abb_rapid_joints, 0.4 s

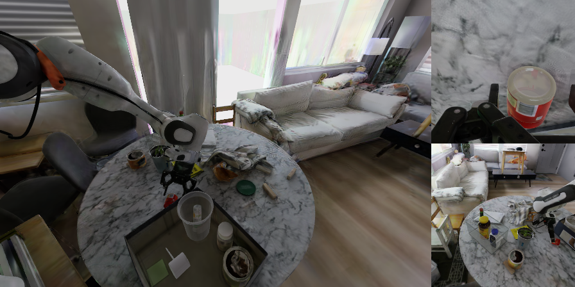R joints 12 43 -27 -98 13 106 124, 498 -125 33, -53 4 -85, 46 -83 -33, 69. Camera 240 -518 606, 67 47 -57, 58 -82 0
MoveAbsJ [11.6,43.2,-27.3,-98.3,13.4,106.0,124.2], vmax, fine, tool0;
g_MoveTo 69.4;

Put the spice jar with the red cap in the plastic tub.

MoveAbsJ [12.1,43.0,-27.2,-99.8,13.9,107.8,124.7], vmax, fine, tool0;
g_MoveTo 69.7;
